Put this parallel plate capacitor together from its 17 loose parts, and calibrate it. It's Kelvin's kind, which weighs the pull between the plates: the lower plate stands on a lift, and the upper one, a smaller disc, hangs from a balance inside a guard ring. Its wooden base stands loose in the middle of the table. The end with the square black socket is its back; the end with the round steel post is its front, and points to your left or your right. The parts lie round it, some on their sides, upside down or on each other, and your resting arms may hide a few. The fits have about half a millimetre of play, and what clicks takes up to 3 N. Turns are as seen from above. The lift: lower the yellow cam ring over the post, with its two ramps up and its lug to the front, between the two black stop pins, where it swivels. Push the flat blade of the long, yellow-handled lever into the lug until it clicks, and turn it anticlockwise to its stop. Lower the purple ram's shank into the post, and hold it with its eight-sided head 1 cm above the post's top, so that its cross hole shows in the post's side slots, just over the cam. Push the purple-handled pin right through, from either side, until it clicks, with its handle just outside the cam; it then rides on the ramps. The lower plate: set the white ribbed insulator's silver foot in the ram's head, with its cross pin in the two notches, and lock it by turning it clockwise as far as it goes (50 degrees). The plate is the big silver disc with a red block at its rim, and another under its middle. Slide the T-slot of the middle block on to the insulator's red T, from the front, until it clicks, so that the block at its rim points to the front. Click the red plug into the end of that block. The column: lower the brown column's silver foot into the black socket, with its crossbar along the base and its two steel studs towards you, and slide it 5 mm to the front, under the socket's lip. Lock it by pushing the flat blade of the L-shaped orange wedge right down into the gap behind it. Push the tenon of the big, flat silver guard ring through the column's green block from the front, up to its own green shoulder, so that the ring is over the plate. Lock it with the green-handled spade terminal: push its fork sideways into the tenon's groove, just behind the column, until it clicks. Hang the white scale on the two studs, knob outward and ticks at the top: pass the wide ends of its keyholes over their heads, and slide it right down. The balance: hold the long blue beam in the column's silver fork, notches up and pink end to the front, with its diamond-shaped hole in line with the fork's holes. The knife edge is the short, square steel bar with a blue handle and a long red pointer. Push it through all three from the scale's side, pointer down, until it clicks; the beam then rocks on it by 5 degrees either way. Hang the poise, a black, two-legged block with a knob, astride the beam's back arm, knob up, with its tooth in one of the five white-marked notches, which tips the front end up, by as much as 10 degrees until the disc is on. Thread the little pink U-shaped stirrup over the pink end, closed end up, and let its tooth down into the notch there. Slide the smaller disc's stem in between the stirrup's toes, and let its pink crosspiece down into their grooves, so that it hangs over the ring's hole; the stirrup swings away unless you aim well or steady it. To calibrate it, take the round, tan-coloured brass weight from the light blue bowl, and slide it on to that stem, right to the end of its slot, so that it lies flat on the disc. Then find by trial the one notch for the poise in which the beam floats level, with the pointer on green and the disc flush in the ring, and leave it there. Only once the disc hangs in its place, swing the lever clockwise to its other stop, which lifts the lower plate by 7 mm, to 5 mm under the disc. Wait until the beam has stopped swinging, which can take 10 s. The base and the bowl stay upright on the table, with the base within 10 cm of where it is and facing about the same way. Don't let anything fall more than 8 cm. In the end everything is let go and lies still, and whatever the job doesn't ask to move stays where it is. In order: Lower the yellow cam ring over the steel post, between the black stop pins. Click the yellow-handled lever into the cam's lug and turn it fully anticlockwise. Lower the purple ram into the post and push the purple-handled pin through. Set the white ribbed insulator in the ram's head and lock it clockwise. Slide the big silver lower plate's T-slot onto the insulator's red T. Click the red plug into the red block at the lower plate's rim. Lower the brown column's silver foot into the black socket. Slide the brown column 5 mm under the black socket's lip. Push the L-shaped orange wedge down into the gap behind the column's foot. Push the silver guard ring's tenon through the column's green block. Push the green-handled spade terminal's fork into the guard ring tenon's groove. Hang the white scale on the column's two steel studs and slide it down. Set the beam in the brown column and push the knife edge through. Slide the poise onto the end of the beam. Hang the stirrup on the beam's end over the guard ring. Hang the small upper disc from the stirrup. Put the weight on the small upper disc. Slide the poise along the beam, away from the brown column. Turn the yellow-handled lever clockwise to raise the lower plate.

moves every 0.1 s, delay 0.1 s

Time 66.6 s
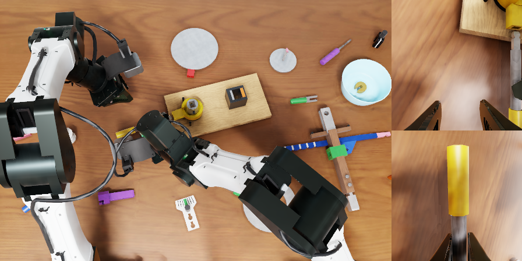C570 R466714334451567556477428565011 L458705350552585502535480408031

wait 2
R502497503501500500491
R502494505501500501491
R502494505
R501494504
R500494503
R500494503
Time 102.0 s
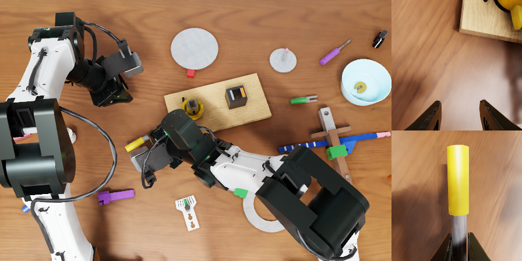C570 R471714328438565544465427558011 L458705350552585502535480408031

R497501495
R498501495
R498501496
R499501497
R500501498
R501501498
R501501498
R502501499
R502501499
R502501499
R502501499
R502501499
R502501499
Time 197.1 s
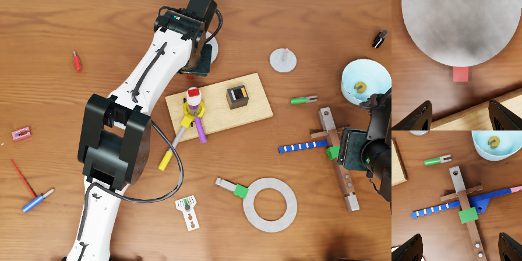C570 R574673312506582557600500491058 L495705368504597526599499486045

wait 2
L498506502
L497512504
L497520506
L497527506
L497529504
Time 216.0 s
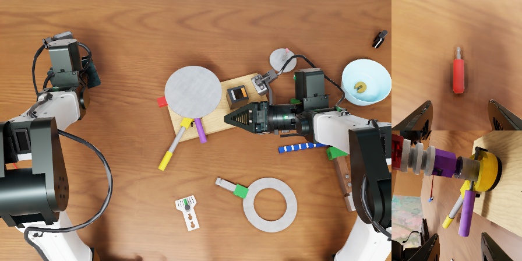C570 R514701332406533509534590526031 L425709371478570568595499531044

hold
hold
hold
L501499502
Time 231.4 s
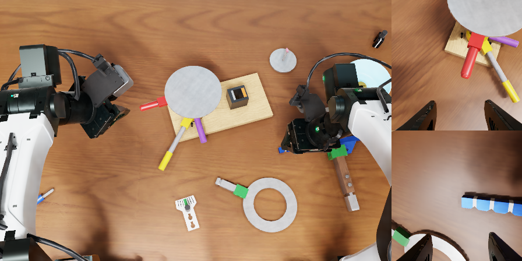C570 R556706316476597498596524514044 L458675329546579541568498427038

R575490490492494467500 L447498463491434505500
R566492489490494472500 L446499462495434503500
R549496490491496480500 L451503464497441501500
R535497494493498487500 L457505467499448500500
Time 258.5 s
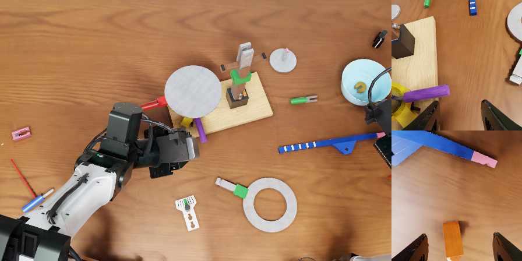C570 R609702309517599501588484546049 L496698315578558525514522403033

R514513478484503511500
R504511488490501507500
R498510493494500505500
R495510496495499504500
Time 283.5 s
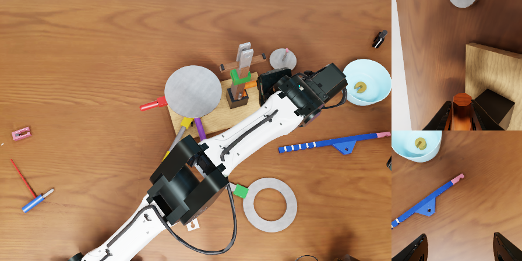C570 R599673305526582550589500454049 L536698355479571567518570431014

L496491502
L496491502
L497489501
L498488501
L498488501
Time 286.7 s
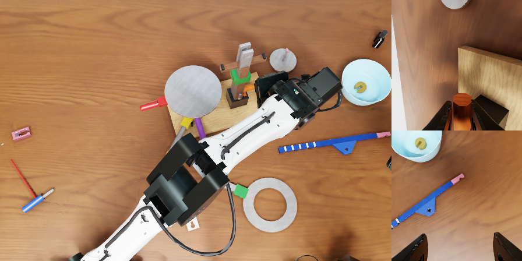C570 R599673305526582550589500454049 L535702355481572567519570431014

L500510501
L500510501
L500510501
L500510501
L500509501
L500508501
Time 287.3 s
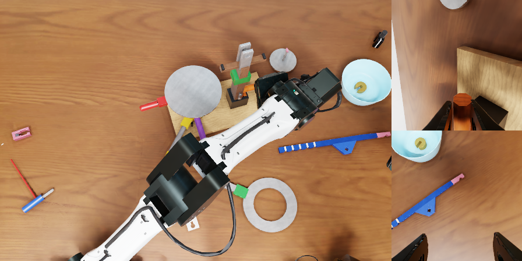C570 R599673305526582550589500454049 L535703355481571567519570431014

L500507501
L500507501
L500504501
hold
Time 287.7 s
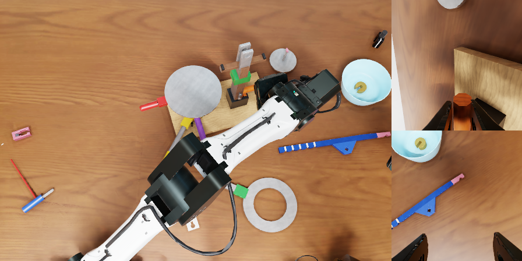C570 R599673305526582550589500454049 L535704355480571567519570431014

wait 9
L500502500500500500521
L500502500500500500521
L499501499500500501515
L499498496
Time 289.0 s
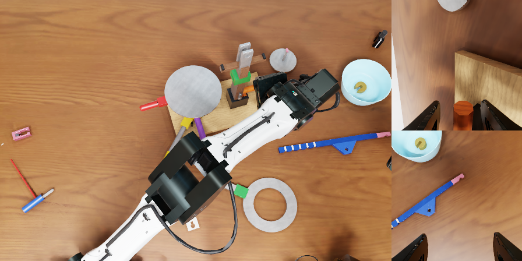C570 R599673305526582550589500454049 L535706356480571568520571432033

L501496495
L502496495
L502496496
L502496498
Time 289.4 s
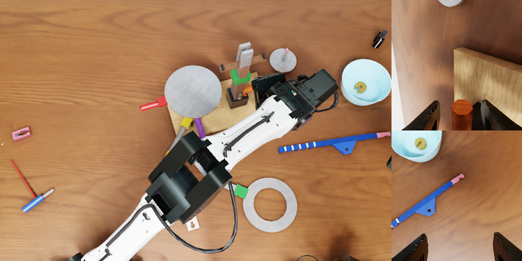C570 R599673305526582550589500454049 L534706356479571567519571432033

L502495499
L501496499
L501496500
L501496500
L501495500
L501495500
L501495500
L501496500
L501496500
L501496500
L501496500
L502496499
L502496498
L504491493
L506486489
L509476483501500496500
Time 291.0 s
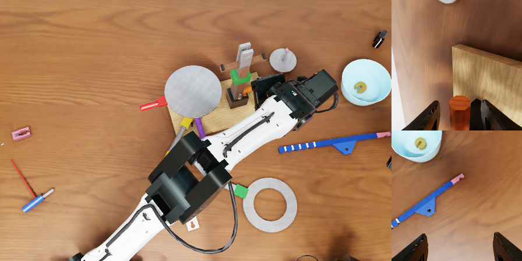C570 R599673305526582550589500454049 L534705354478572566518570431033

L511468481502499494500
R492504501498495500500 L508457476501498490500
R485508503496490500500 L505452473500498488500
R468517505492480500500 L498447466497497485500
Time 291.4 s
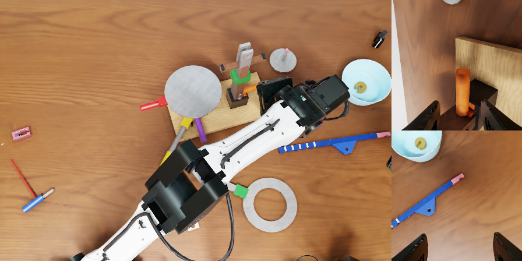C570 R597674305524583550591499458049 L535691345482572567522569431033

R454526507489472500500 L492446461495496483500
R438536505486463500500 L480446459493493480500
R428544500483457500500 L471448459492490478500
R422546493483452499500 L459455463491487476500
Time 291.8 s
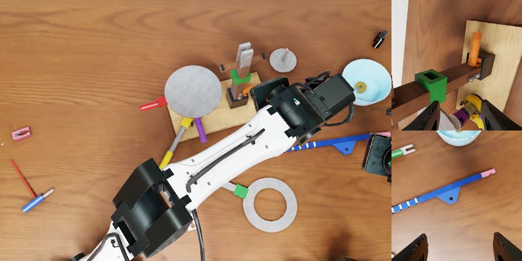C570 R578682308506589546600495496049 L526670332491578562537561430033

R421544489485450498500 L451461467491484475500
R421541484488449498500 L441474476491481474500
R422539483490449498500 L433483486491478474500
R424539477491449499500 L430495495492476475500
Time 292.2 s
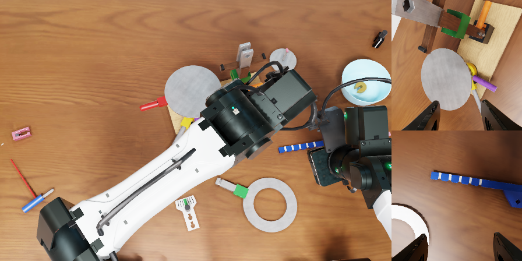C570 R552692306487593533587494549049 L503657324499582557564544438033

R425539471492449498500 L431501500494475475500
R436537465492454498500 L431510500495475477500
R446535463492459498500 L430514499496475478500
R463529468494471499500 L430519494497476480500
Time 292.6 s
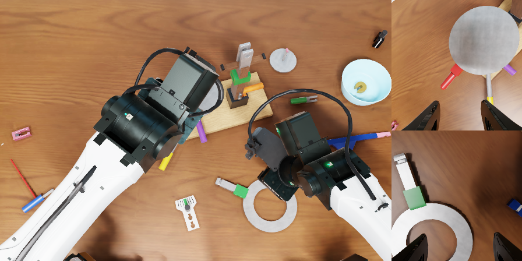C570 R531701299477595519554496584049 L476657324500582557589526462033

R474524474495479499500 L431521490498477480500
R487516481495488499500 L433525482498477481500
R495513486496493499500 L436528477499477482500
R498510489496496500500 L447531475499479484500
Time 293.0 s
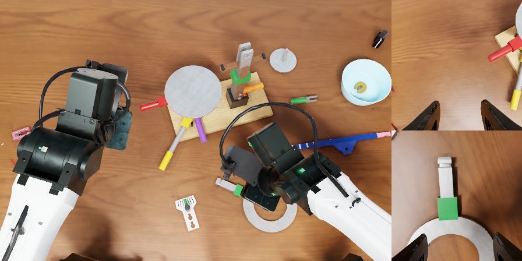C570 R527704296475596516545497589049 L451663319496581558598513489033

R498509489496496500500 L456531476499481486500
R499509489496497500500 L471526482499486489500
R499509489497497500500 L481520488499490491500
R499508491497497500500 L493512496499496493500
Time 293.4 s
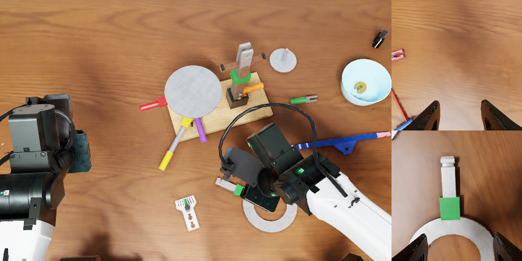C570 R527705294475596514543498590049 L437671310491581558599504510033

R499505495 L499507501499499495500
R499502498 L503505504499500496500
L503504504499501496500
L502504504499500497500
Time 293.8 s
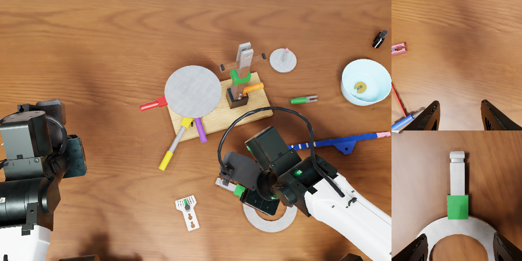C570 R526706293475596512541500591049 L436672310491581558599503511033

L502504504499500497500
L502505503
L501504502
L500503501
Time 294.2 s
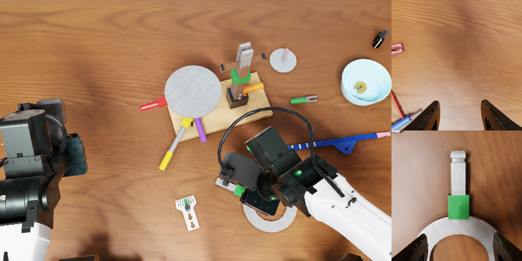C570 R526706293475596512541500591049 L436672310493582557599501511033

hold
hold
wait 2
R499506501
R497512502
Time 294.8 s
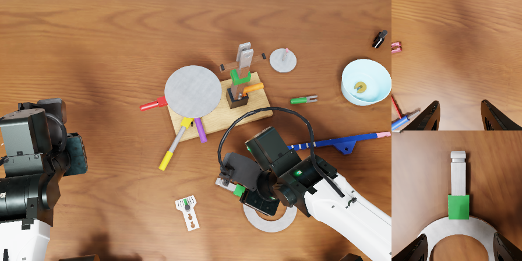C570 R526707294474596513541499591049 L437673310493582557599500511033

R496519501
R495522500
R496522500
R496520501
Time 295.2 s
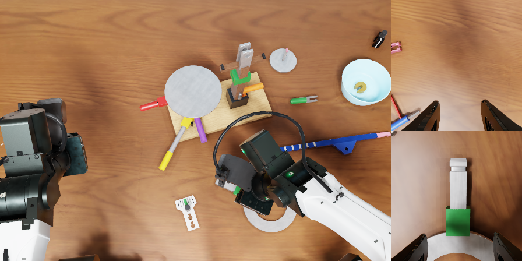C570 R524713294473596512539499592049 L437673310493582557599500511033

R498517501499503499500
R498514501499503499500
R500511501499503499500
R500509501499503499500
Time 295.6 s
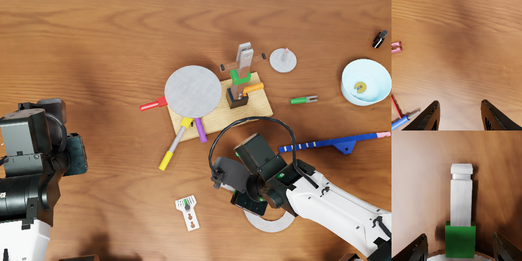C570 R522718295473596512539500592049 L437673310493582557599500511033

R501505500500503499500
R502503500500503499500
R502501501500503498500
R502500502500503499500
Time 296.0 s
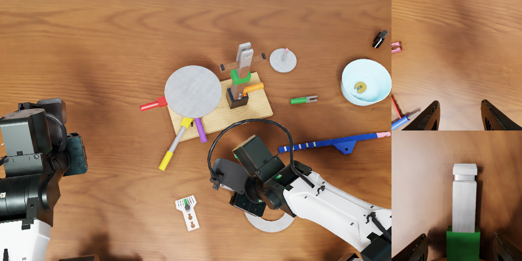C570 R522719294473596512539500592050 L437673310493582557599500511033

R502500502500503499500
R502500503500503499500
R502500503
R502500503
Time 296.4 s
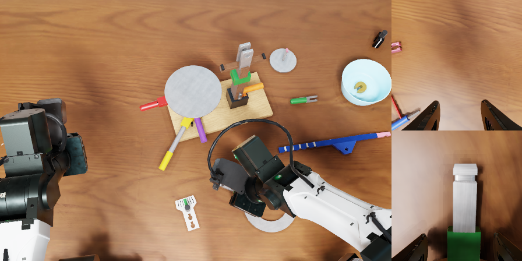C570 R522719294473596512540500592050 L437673310493582557599500511033

R502500502
R501500502
hold
hold
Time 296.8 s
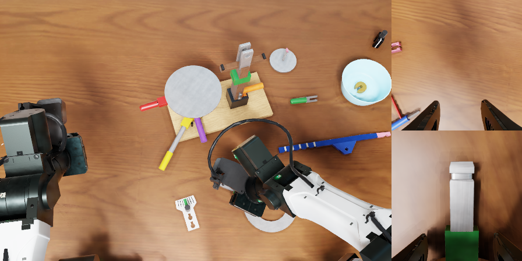C570 R522720294474596512541500591050 L437673310493582557599500511033

hold
R499499501500500500460
R499499501500500500460
R499499501501500500472
R499499501501500500477
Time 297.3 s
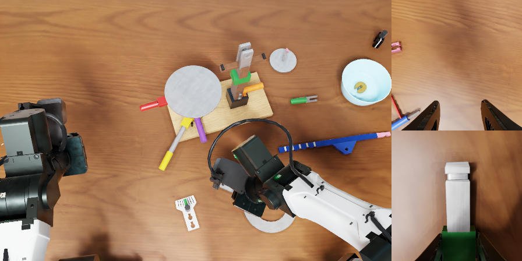C570 R522720294474596512541500591024 L437673310493582557599500511033

R500499501500500500477
R500499501500500500477
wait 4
R500498500 L512499502501499490500
R500497500 L524498504502497481500
R500492500 L542493508501495465506
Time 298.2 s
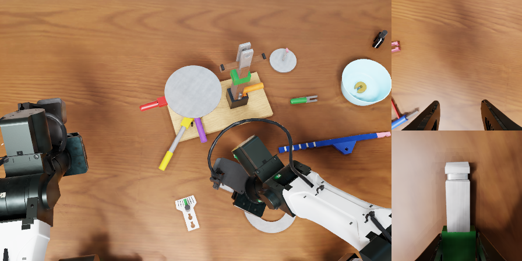C570 R523720294475596511541500591024 L439673311500582557599491514034

R499487500 L557487511501493453506
R494476504501504505490 L571472515498492441508
R490466509502508510490 L581457517496493434505
R479452517503514520490 L585442516491496431507
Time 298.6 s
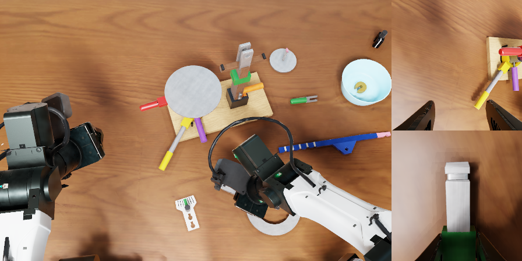C570 R523716293476596510543501590024 L454670316530576558583449523043

R471443522502519528490 L584432511487500430506
R466430527500522536490 L580428505480506434508
R462421530500523543490 L576429497475513437506
R462412531500519546490 L565438492473517448500
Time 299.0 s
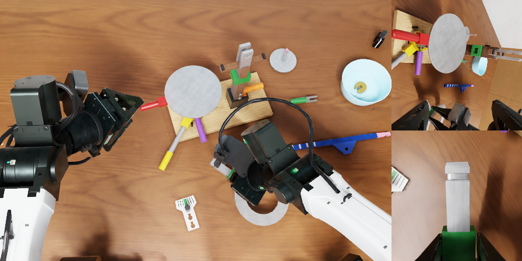C570 R514698304453585524560511579024 L476652323572548551536412532053

R465408527499515546490 L555447486472519457500
R470405524498509545490 L539459487480516471500
R474403521499504544490 L527469490487513481500
R480400518501500542490 L517477491493509489500
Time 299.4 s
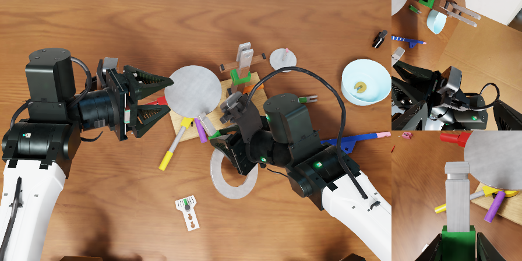C570 R505671317426555538562535570025 L488642322590529532511413548053

R483398514502496541490 L512482493498507493500
R489397511504492539490 L509484494500506496500
R494398510505489537490 L508486494501505497500
R501412512504487532490 L507487495501505498500
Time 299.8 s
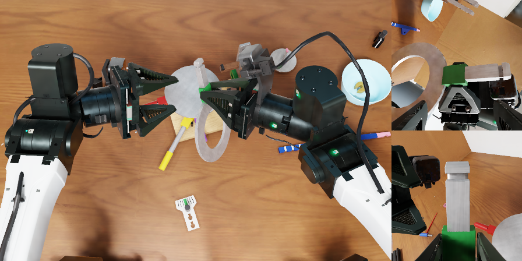C570 R500633327409507541540547579025 L490641322592527529509414551053

R506426514503486528490 L507487494502505498500
R510450516499488521490 L505489496502504498500
R512468518496490515490 L503494497
R511484516496493509490 L502497499
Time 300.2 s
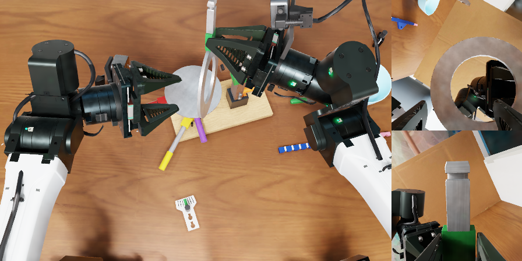C570 R503616334407484534522548585025 L491638320593525526509414550053

R509490513497496506490
R506492506499497503490
R504491500
R504491497
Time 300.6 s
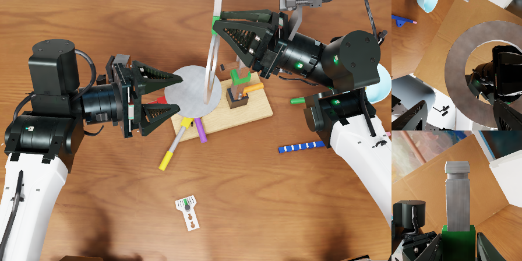C570 R504616338407481532518552583025 L491638320594524526509414550053

R504491497503499501490
R504491498503500501490
R504491498
R503493498
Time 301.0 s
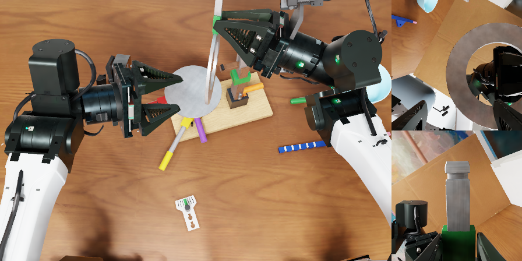C570 R505615338407481531517552584025 L491638320594524526509414550053

R502494498
R501496498
R501496498
R501497498
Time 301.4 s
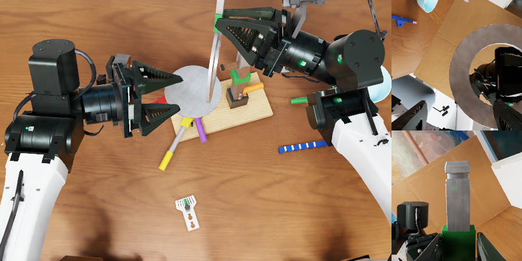C570 R505614338407480531517551584025 L491637320594524526509414549053

R501497499
R500497499
R500497498
R500498499
hold
hold
hold
R500499499
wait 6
L504502502499499500500
L509504505498498500500
L514507505496497500500
